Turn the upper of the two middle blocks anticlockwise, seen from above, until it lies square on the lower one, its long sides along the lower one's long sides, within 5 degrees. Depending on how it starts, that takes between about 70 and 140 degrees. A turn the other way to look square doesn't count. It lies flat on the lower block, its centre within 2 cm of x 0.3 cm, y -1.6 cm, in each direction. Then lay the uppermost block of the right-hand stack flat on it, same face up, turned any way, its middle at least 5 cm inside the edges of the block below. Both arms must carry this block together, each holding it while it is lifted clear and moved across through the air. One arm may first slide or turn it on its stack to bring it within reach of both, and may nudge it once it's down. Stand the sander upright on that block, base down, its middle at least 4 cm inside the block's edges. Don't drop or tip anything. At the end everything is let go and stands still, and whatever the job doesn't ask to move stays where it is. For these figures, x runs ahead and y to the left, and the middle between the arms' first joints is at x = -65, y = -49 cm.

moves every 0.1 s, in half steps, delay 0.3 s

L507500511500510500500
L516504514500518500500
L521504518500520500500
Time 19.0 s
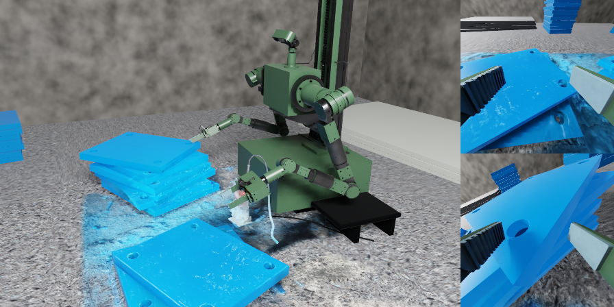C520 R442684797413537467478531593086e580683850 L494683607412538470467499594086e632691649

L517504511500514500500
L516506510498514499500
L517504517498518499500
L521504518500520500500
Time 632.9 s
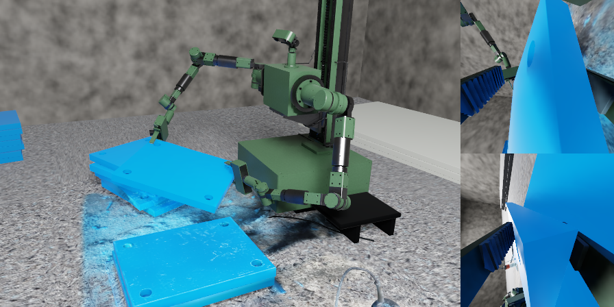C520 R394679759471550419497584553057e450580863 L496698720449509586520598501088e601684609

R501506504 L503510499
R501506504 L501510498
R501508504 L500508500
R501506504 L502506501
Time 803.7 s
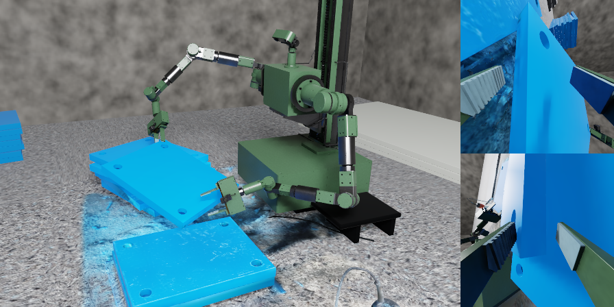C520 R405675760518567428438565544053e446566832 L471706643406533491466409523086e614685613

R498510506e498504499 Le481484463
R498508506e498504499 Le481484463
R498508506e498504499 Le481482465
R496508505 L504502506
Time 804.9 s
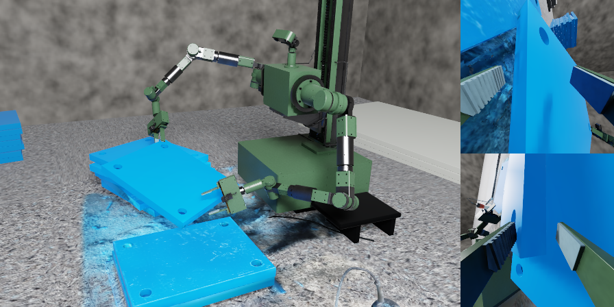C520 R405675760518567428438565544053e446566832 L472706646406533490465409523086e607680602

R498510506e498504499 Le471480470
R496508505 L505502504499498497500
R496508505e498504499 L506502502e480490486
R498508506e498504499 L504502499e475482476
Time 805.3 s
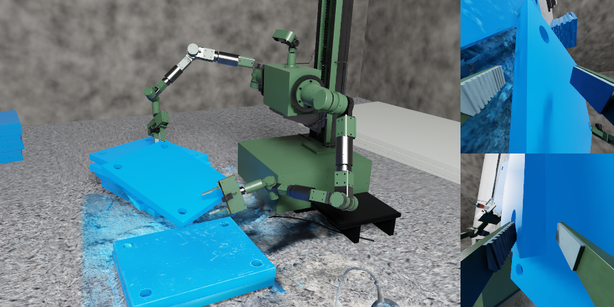C520 R405675760518567428438565544053e446566832 L472707647406533490466409524086e603678599

R498510506e498502499 Le472478471
R496508505 L501502496
R496508505 L501502496
R498508506 L502502494
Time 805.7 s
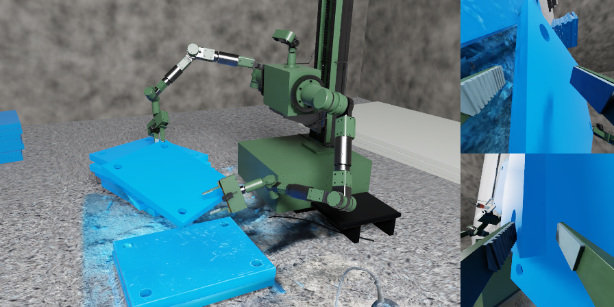C520 R405675760518567428438565544053e446566832 L473707648407534490464410524086e600676596

R498510506 L501502496
R496508505
R498508506
R497510508
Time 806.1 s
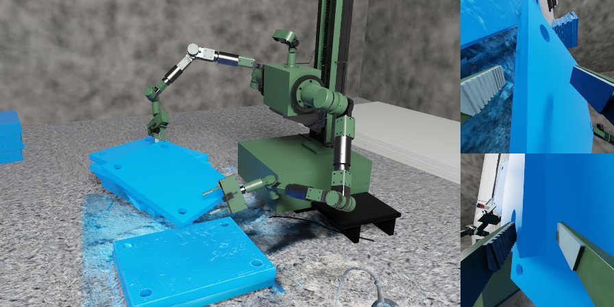C520 R405675760518567428438565544053e446566832 L473707647407534489464410524086e599675595

R495508507
R496508505
R498508506
R498510506
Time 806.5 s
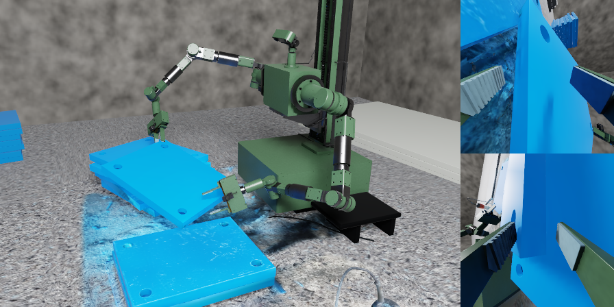C520 R405675760518567428438565544053e446566832 L473707647407534489464410524086e599675595

R498508506
R498508506
R496508505 L493506502
R496508505 L486512503
R498510506 L489510502e519522530
R498510506 L488506504e527526537
R498508506 L490512505503502499500
R498508506 L487510506
R496508505 L490506503e517520534
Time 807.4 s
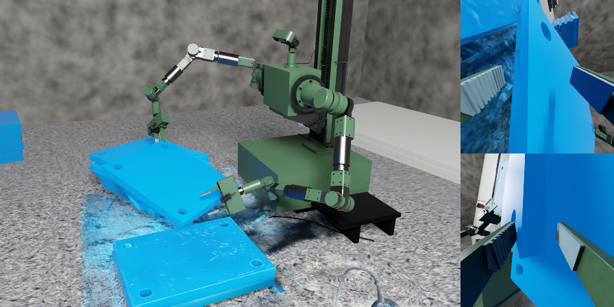C520 R405675760518567428438565544053e446566832 L471709647407534489464410523086e599677598

R498510506 L490506503e525526543
R498508506 L493510506
R496508505 L492506505
R496508505 L490504503e513518535
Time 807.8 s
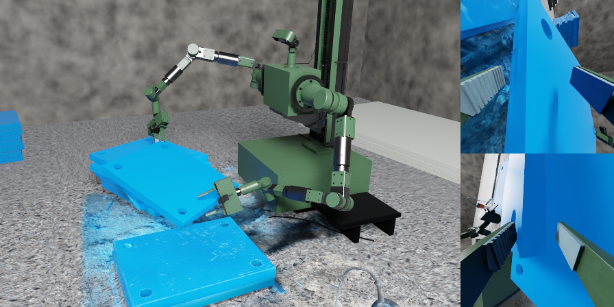C520 R405675760518567428438565544053e446566832 L468709647406534490465409523086e601680602

R497508508 L490502503501502498500e520522544
R498508506 L495506507
R496510505 L494504504
R498510506 L493504502e510514531
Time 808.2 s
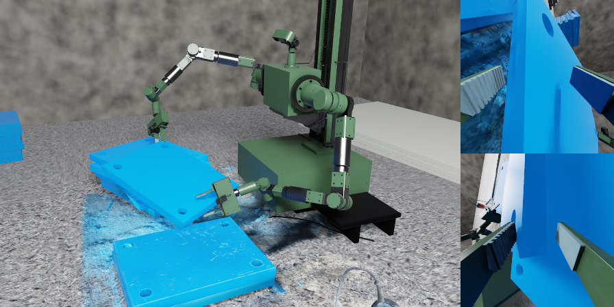C520 R405675760518567428438565544053e446566832 L466710648407534490464410524086e603683608

R498510506 L492504504e513516539
R496508505 L495506507
R498508506 L494504504
R498510506 L493502502
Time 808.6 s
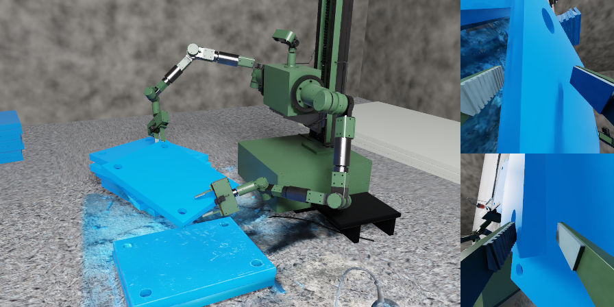C520 R405675760518567428438565544053e446566832 L464711649407535491464410523086e605686614

R498508506 L493502502e504508523
R496508505 L492502504e506510525
R496510505 L494504504
R498510506 L497502501
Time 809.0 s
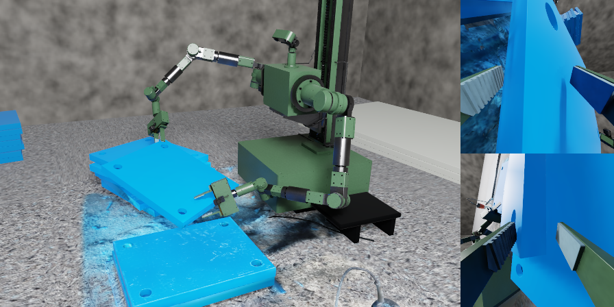C520 R405675760518567428438565544053e446566832 L463711650407535491464410524086e605687617

R498508506
R498508506
R497508508
R495508507
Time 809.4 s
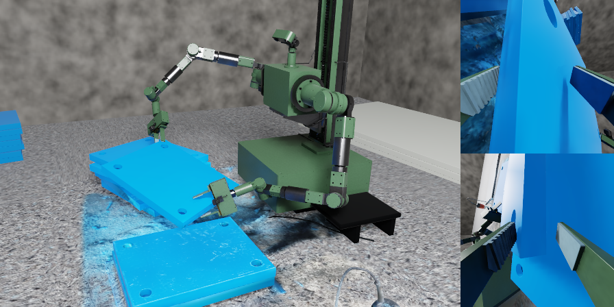C520 R405675760518567428438565544053e446566832 L462712650407535491464410523086e605688619

R496508505
R498510506
R498508506
R498508506
R498508506
R498510506
R496510505
R496508505
R498508506 L499498502
R498508506 L497496501
R498508506 L497494501
R496510505 L497494501
R496508505 L497494501
R498508506 L497494501
R498510506 L498494499
R497508508 L500494500
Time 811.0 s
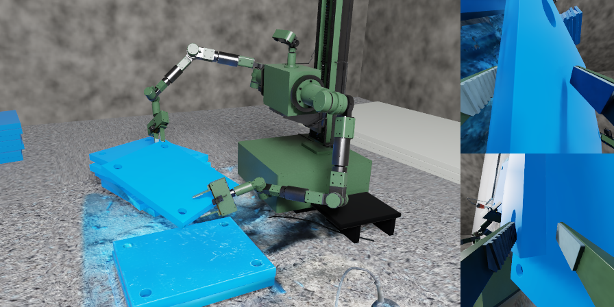C520 R405675760518567428438565544053e446566832 L462711650407535491464410524086e605688619

R496510505 L500494500e504502506
R496510505 L501492498
R497510508 L502492501
R497512508 L502490501
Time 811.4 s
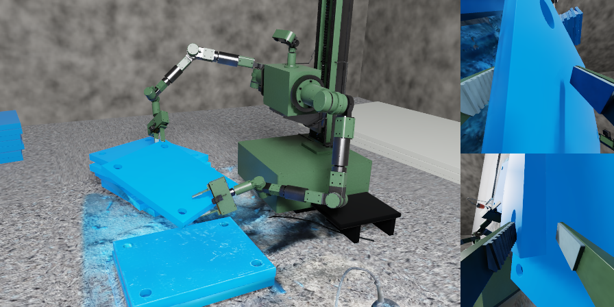C520 R405675760518567428438565544053e446566832 L462711650407536491463410523087e604688619

R496512505 L503490499
R496512505 L501490498
R497514508 L501492498
R497514508 L503492499
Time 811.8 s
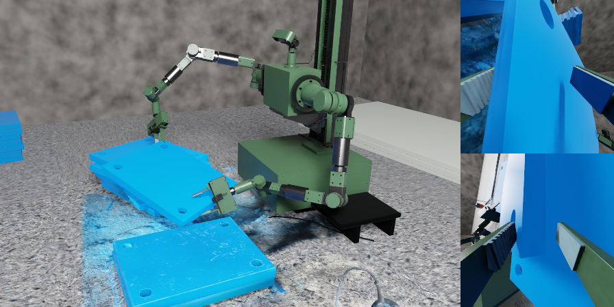C520 R405676760518567428438564544053e446566832 L462709650407536491463410523087e605688619

R496514505 L502490501
R496514505 L500490500
R498514506 L501492498
R498514506 L501490498
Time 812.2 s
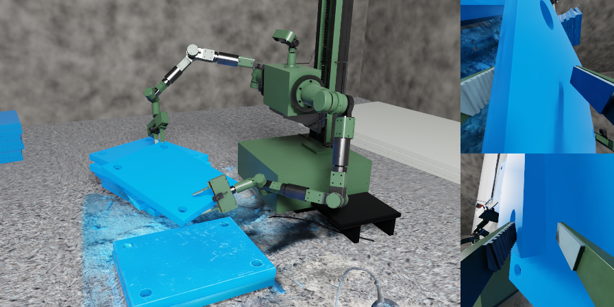C520 R405677761518567428438565544053e446567832 L463708650407536491463410523087e605688618

R496514505 L501490498
R495514507 L500490500
R497514508 L502492501
R498514506 L503490499
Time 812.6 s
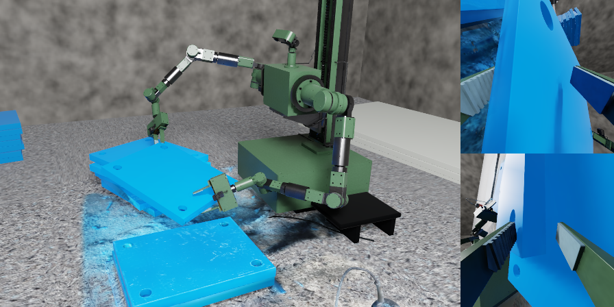C520 R404677761518567428438565544053e446568832 L463706649407536491463410523087e605688618

R498514506 L501490498
R498514506 L500492500
R498512506 L500494500
R498514506 L500494500
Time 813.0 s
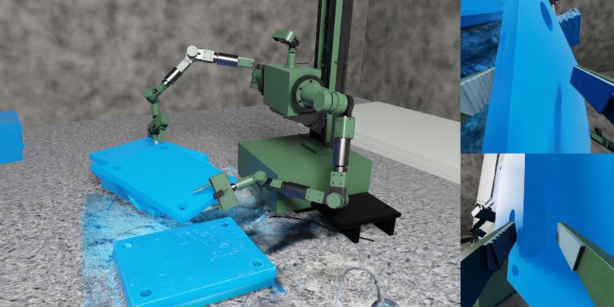C520 R404678761518567428438565544053e445568832 L463704649407536491463410523087e605687617

R498514506 L500492500
R496514505 L501490498
R498514506 L501492498
R498514506 L500494500
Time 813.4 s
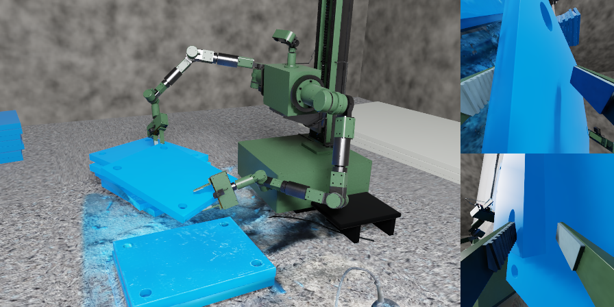C520 R404679761518567428438565544053e445569832 L464703649407536491463410523087e604687617

R498514506 L500494500
R498512506 L500496500
R499512504
R499510504
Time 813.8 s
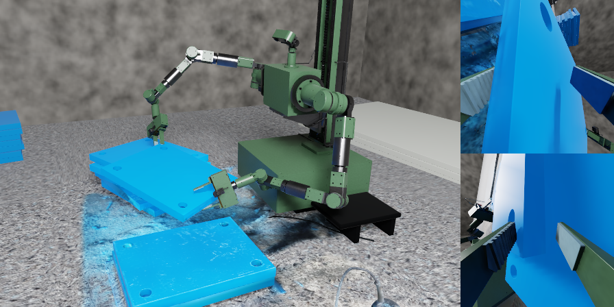C520 R404679761518567428438565544053e445569832 L464702649407536491463410523087e604687616

R498510506
R498512506
R499510504
R499510504
R499510504
R499510504
R498510506
R499512504
R499510504
R498510506
R498510506 L502502501
R499510504 L502504501
R499510504 L500506500
R499510504 L501506498
R499510504 L503506499
R499510504 L502508501
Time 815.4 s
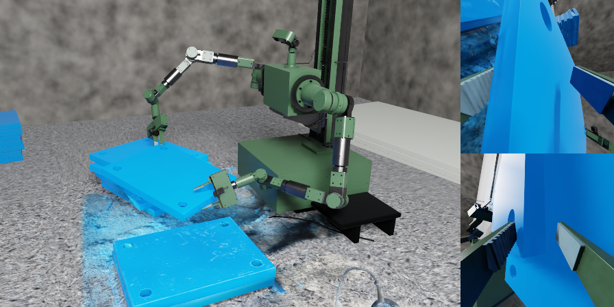C520 R404680762518567428438565544053e445570832 L463702649407536491463410523087e604687616

R499510504 L502508501
R498512506 L503506499
R498512506 L501504498
R499512504
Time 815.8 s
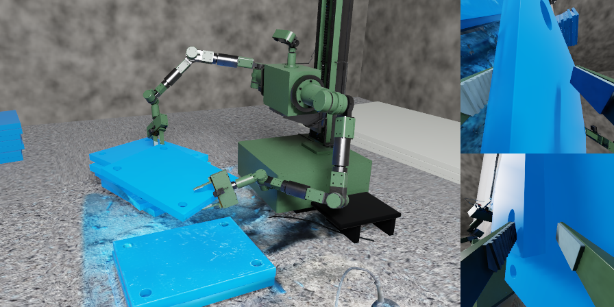C520 R404680762518567428438564544053e445570832 L464702649407535491464410523087e605687616

R499512504
R498512506
R499512504
R499510504
